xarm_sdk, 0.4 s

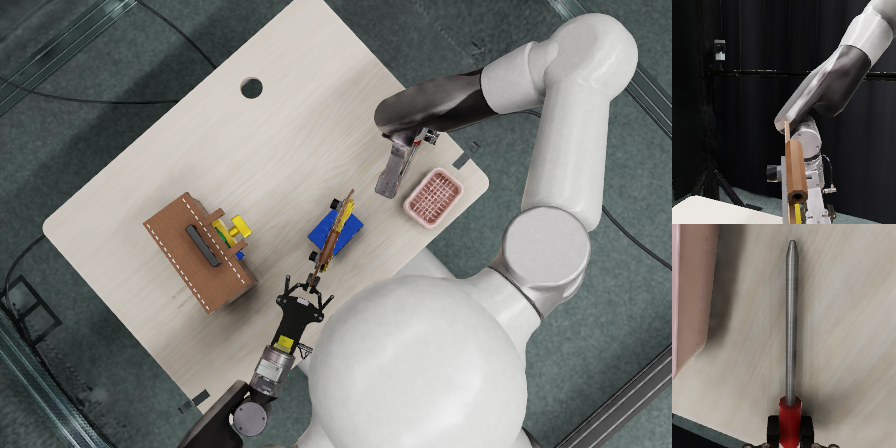R 268 -346 18, -8 -23 -97, 91 37 -16, 14. L 189 27 254, 40 -92 -3, -92 -40 3, 5. Camera 182 -22 1421, 5 -4 -100, -67 -74 0
right.set_servo_cartesian([267.8, -346.1, 17.8, -170.6, 10.7, 113.8])
right.set_gripper_position(169)
left.set_servo_cartesian([189.3, 27.3, 254.0, 139.2, -87.5, -25.5])
left.set_gripper_position(60)

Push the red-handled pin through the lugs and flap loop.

right.set_servo_cartesian([267.7, -345.9, 38.7, -170.4, 10.7, 113.9])
right.set_gripper_position(0)
left.set_servo_cartesian([176.5, 22.3, 253.2, 99.7, -71.6, 20.5])
left.set_gripper_position(0)
